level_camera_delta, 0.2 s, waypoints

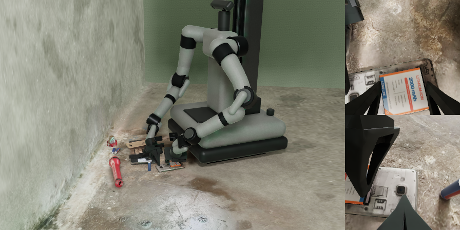R -67 862 1671, 33 61 -72, -91 0 -42, 0. L 8 851 1675, -8 80 60, 99 0 14, 54. Camera 882, 0 34 94, 100 0 0

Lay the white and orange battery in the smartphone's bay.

R501502501500500500500 L500506500500499500489
